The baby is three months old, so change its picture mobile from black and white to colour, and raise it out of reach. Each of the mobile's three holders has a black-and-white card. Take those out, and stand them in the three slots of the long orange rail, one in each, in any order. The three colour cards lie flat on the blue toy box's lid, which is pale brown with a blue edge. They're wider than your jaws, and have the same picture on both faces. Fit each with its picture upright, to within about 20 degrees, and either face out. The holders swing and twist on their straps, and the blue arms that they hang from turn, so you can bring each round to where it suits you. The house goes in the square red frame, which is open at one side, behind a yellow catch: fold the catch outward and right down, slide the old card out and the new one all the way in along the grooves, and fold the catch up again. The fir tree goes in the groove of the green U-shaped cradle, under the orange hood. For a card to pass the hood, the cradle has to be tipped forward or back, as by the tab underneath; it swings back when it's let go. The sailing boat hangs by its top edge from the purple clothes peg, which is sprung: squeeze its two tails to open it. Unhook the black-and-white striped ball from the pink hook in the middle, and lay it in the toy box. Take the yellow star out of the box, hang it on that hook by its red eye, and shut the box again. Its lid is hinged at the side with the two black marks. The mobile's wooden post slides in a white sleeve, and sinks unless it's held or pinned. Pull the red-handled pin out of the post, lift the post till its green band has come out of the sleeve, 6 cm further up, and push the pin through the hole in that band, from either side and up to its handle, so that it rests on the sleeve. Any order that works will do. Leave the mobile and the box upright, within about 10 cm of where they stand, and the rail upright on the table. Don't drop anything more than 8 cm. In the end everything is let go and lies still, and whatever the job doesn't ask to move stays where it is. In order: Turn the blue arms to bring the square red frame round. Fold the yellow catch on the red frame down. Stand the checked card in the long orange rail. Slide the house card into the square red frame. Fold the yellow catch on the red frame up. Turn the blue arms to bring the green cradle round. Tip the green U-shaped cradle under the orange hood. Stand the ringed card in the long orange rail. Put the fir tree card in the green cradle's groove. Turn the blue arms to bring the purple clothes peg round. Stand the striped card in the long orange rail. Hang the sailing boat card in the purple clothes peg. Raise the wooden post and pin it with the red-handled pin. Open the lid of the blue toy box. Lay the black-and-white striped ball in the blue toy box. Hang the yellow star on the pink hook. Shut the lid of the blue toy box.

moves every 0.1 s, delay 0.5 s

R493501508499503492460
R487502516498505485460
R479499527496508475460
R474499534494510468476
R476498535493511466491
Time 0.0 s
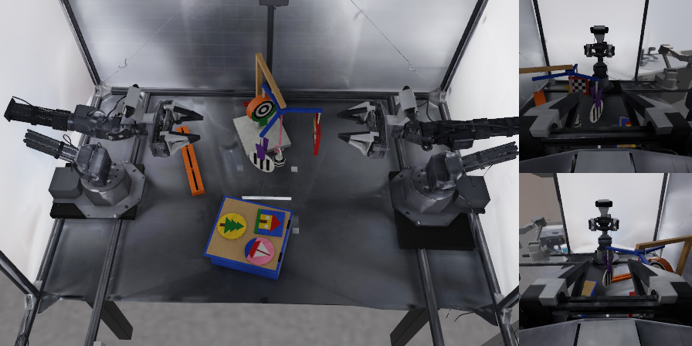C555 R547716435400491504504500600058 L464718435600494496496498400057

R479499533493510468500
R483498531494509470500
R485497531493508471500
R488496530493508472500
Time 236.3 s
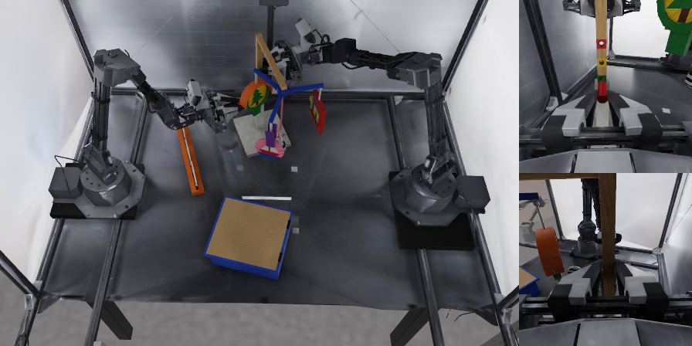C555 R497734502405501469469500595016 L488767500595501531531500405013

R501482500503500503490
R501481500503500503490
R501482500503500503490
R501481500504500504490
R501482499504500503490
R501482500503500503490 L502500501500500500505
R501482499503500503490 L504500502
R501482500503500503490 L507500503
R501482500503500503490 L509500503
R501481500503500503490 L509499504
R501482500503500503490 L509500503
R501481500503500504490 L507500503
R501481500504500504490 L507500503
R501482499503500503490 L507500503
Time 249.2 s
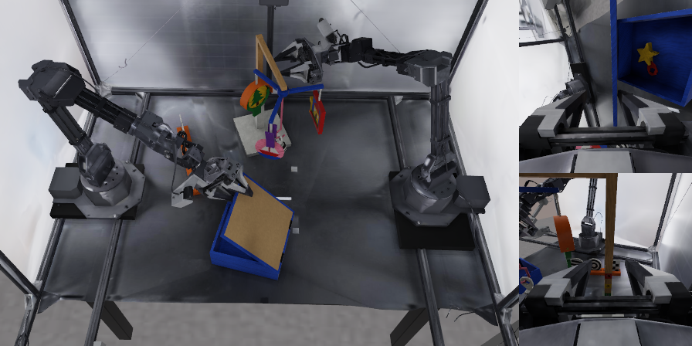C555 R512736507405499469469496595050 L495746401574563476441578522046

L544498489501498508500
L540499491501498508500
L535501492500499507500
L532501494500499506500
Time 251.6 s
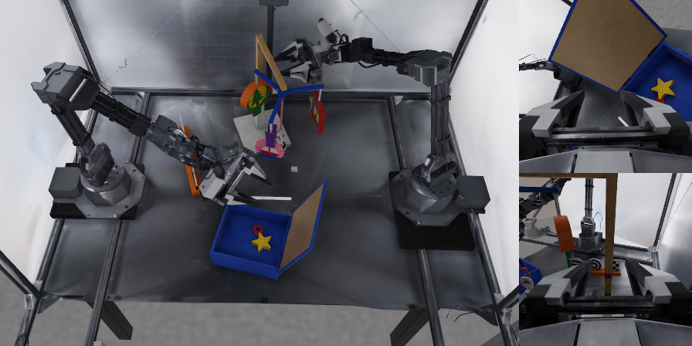C555 R512736507405499469469496595050 L501752408586547478450566445054

L497524558473470490500
L500520563475470487500
L504512569479470483500
L505508573483470480500
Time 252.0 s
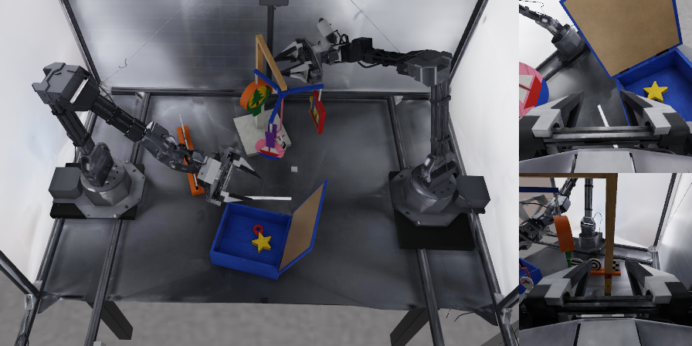C555 R512736507405499469469496595050 L497760419592538489472541413054

L504506548490480487500
L503504522496491494500
L504502503
L503501500
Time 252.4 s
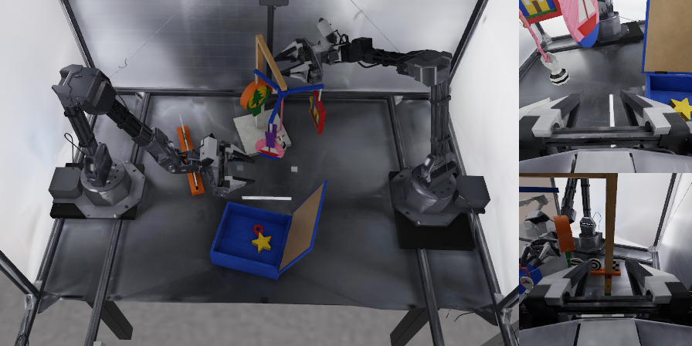C555 R512736507405499469469496595050 L497766441596523514511511401054

L503502499
L503501499
L503501499
L503502499
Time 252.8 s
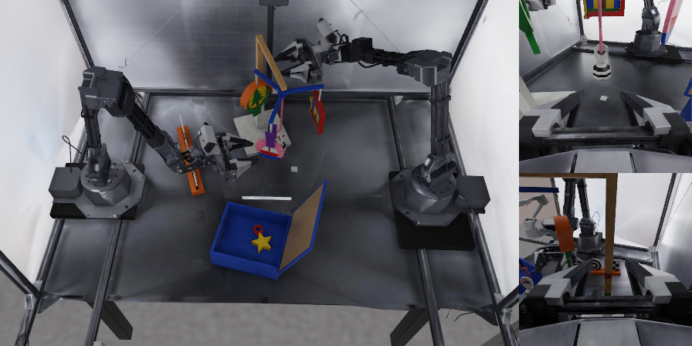C555 R512736507405499469469496595050 L497767453595514529529502404054

L503501499
L503501499
L503502499
L503502499
L503502499
L515501503
L527501508
L532502512
L530502512
L523502508
L520503506
L518503505
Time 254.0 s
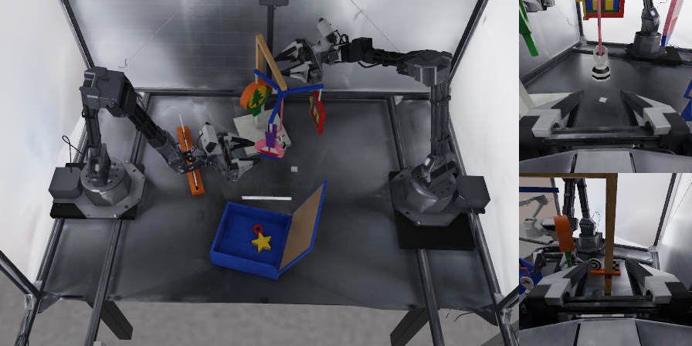C555 R512736507405499469469496595050 L501767454595514528529501404054

L516503505
L512502503
L510502503
L510502503
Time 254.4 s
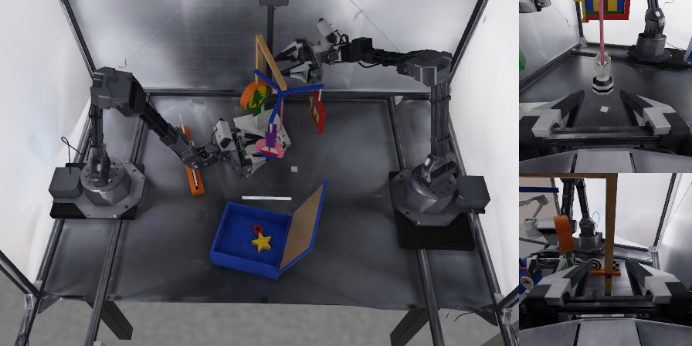C555 R512736507405499469469496595050 L509767457595514529529501404054

L511502504
L512502504
L512502504
L509501503
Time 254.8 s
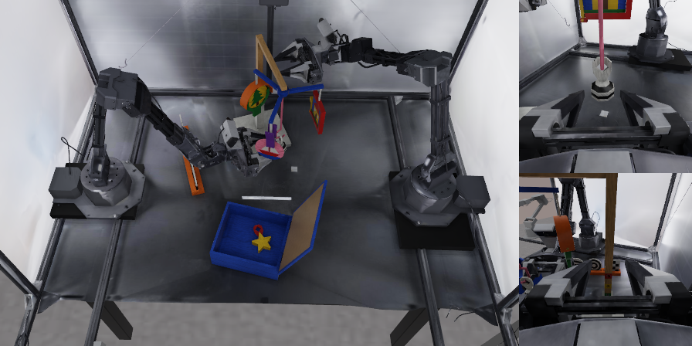C555 R512736507405499469469496595050 L512768458595514529529501404054

L506501502
L504500501
L504500501
L503501501
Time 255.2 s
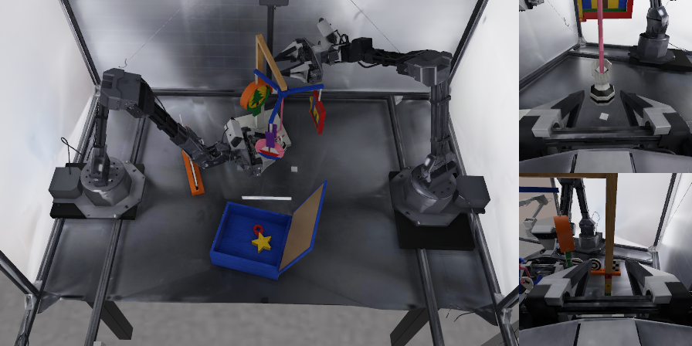C555 R512736507405499469469496595050 L515768459595514529529501404054

L503501501
L503501501
L503501502
L504500502
L503501501
L503501501
L503501501
L503500501
L503500501
L503500501
L502500501
hold
L501500500500500499492
L501500500500500499492
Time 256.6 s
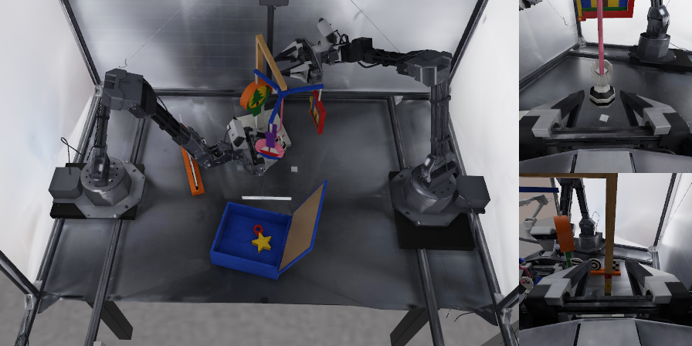C555 R512736507405499469469496595050 L516769459595514529529501404054

L501499500500500500484
L501499500499500500484
L500499500499500500484
L501498501500500499484
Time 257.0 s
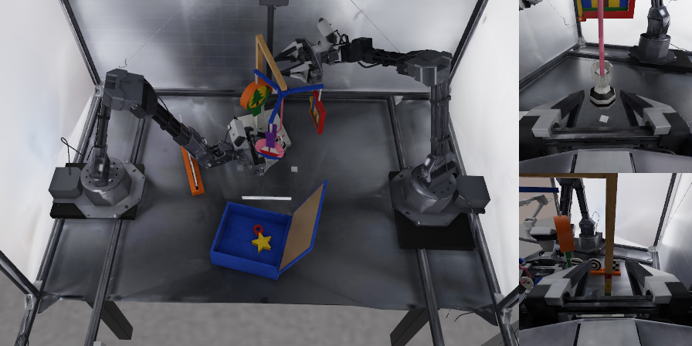C555 R512736507405499469469496595050 L516769459595514529529501404051

L501498501500500499492
L500498501500499499492
L501498500500499500492
hold
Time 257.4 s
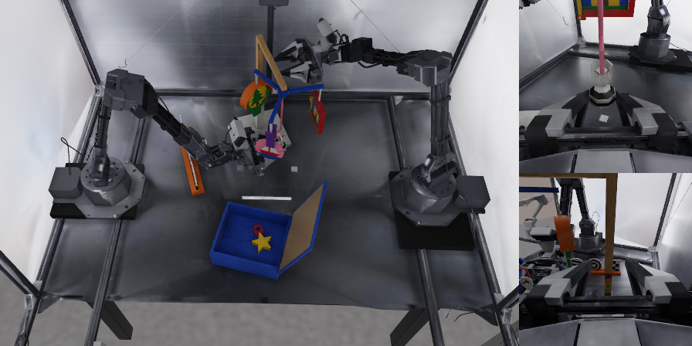C555 R512736507405499469469496595050 L517769459595515528529501404035

L501498498
L500498499
L500498498
L501498497
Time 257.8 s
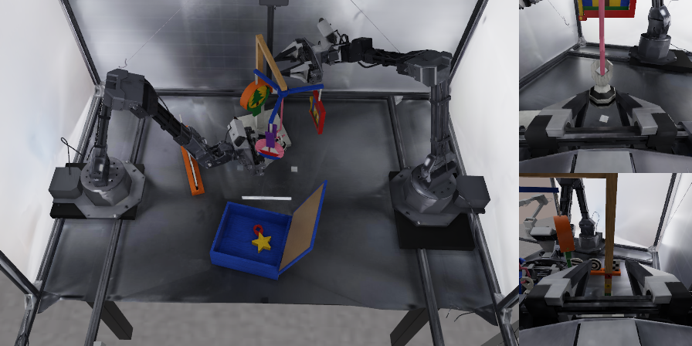C555 R512736507405499469469496595050 L516769460595514529530500404035

L501498497
L501498497
L501498498
L501498498
L501498498
L501498498
L500498498
L501498498
L500498499
L500498498
L500498498
L501498498
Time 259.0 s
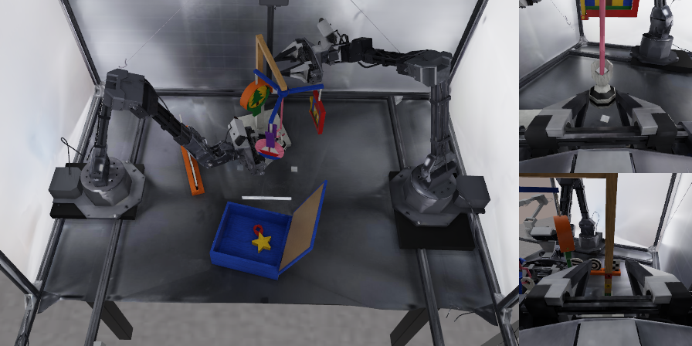C555 R512736507405499469469496595050 L517769460594515530530500405035

L501498498
L500498498
L500498499
L500498499
L504499500
L508500502
L510503502
L511505504
L511506505
L511506506
L507504506
L503504505
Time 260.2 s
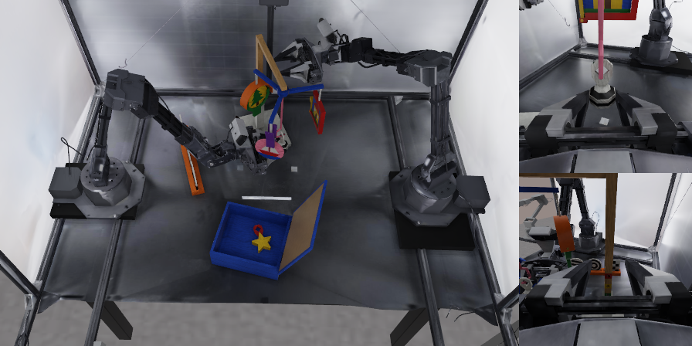C555 R512736507405499469469496595050 L519768460595514529530500404035

L501503504
L500503503
L500501504
L500500504
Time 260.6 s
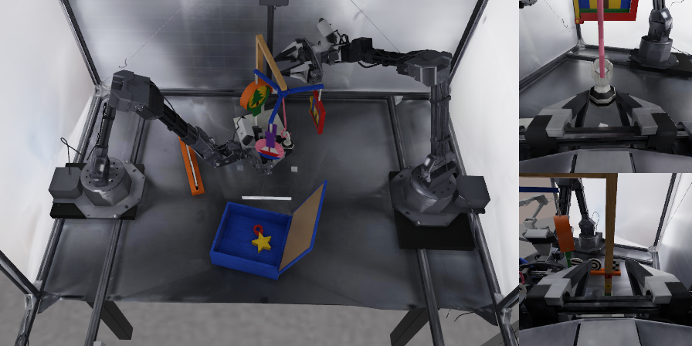C555 R512736507405499469469496595050 L523769461595513529529500404035

L500499504
L500498504
L500497504
L500495504
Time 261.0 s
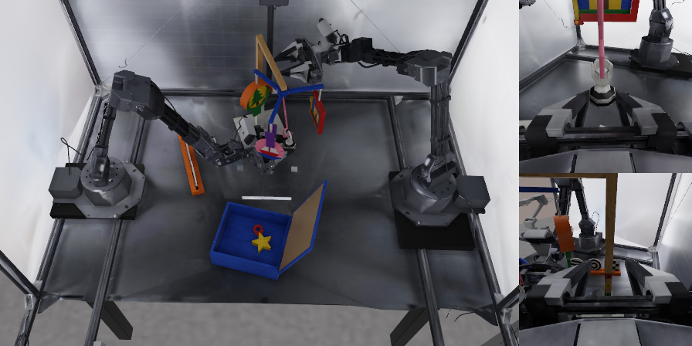C555 R512736507405499469469496595050 L523768461595514529529500404035

L500494504
L500494504
L501492505
L502489505
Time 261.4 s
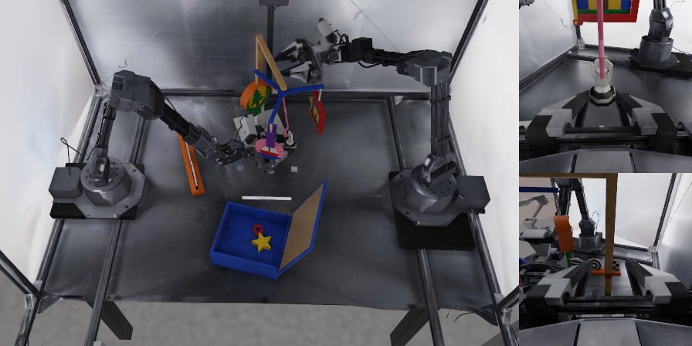C555 R512736507405499469469496595050 L524768461595514529529500404035

L503487505
L503485505
L502486504
L501488504
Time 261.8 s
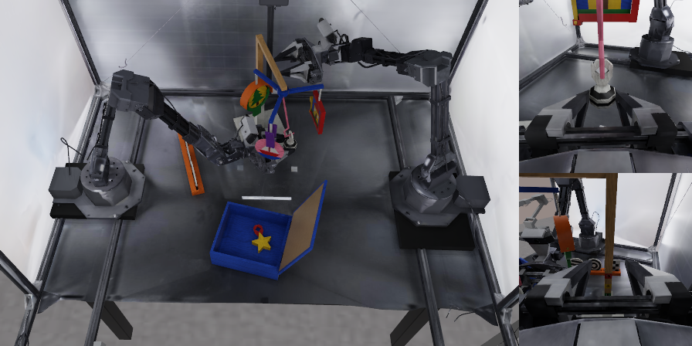C555 R512736507405499469469496595050 L524768461595516528529500404035

L501489504
L501490504
L500492503
L500494503
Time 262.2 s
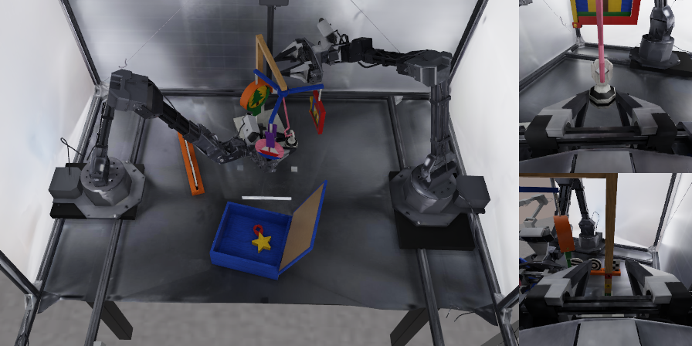C555 R512736507405499469469496595050 L525767461594516528529500404035

L500494502
L500494502
L500493502
L500494502
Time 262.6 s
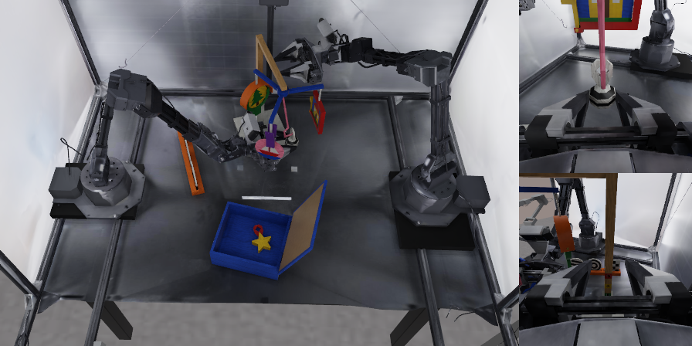C555 R512736507405499469469496595050 L525766462594516529529500404035

L500494502
L500495502
L500495502
L500495502
L500495502
L500497501
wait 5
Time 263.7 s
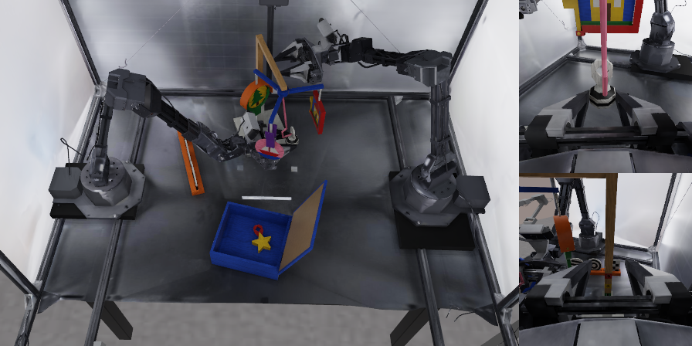C555 R512736507405499469469496595050 L525765462594515529529500404035

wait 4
L500513500
L500526500
L495538498
L491542496
L475532491
L460525486499501503490
L453517481498502503490
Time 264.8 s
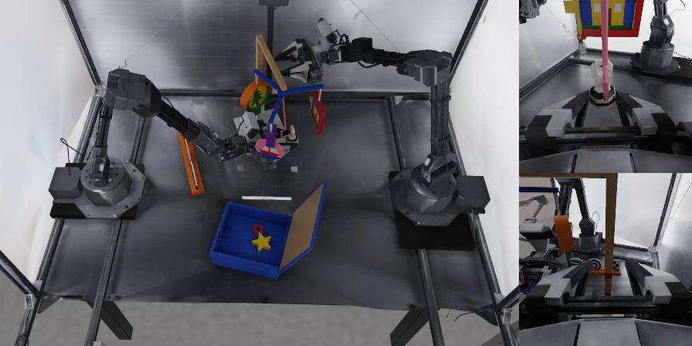C555 R512736507405499469469496595050 L525765462595513530530501405035

L453509478496502502490
L461507470484503505490
L468509463473505510490
L477511459465505513490
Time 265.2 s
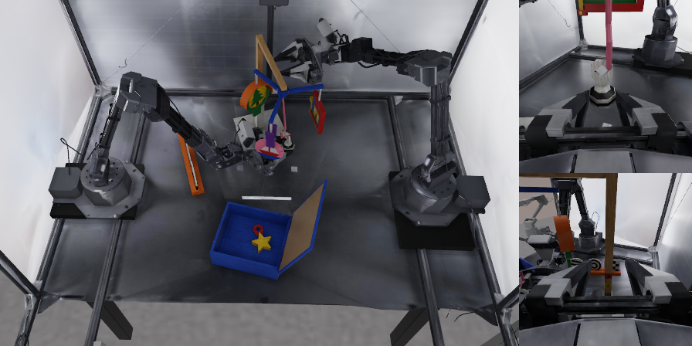C555 R512736507405499469469496595050 L519774462594512530531501405035

L482514460463504516490
L485513460463501517490
L484513461463499519490
L484512460464497521490
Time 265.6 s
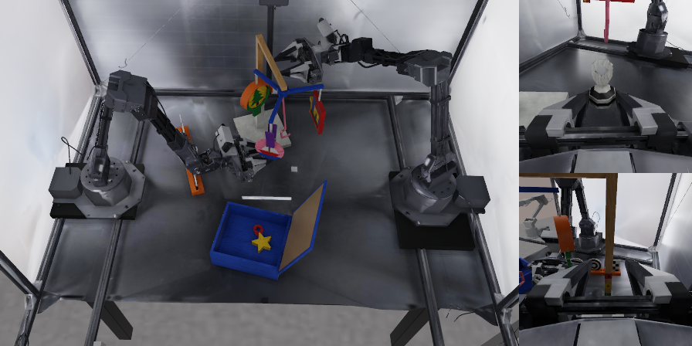C555 R512736507405499469469496595050 L506774453595520525528486405035

L486509460466495521490
L488506466473494519490
L490505472479495516490
L487504464475488524490
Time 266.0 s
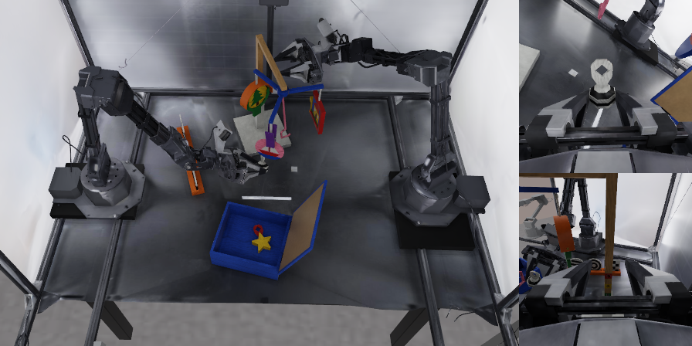C555 R512736507405499469469496595050 L502775441590543509533448422035

L483504455469481532490
L481502451475479535490
L481502454481480534490
L483502458489479533490
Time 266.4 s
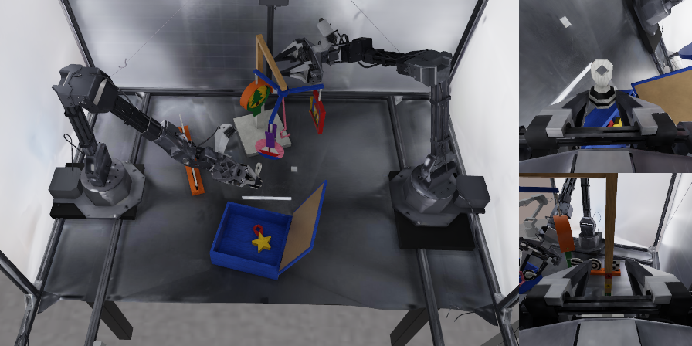C555 R512736507405499469469496595050 L498776430578562496552431449035

L484505458494478534490
L484507456501479534490
L485507456506482533490
L487506459511486530490
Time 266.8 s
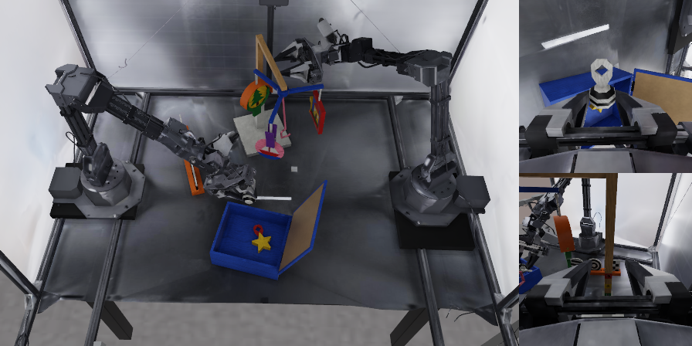C555 R512736507405499469469496595050 L493774415554583487583445491035

L488506462514489528490
L491507477511494518490
L494508490506498510490
L497507498503499505490
